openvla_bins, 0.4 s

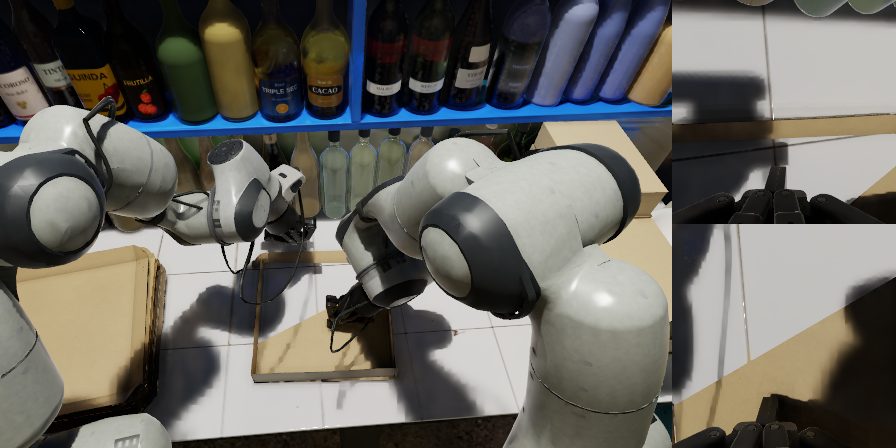R -10 224 1043, -57 53 63, 82 36 44, 0. L -78 48 1077, 34 50 80, 94 -22 -26, 0. Camera 962, 0 -64 -77

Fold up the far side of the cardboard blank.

128 128 128 128 128 128 1 152 108 150 133 123 130 0
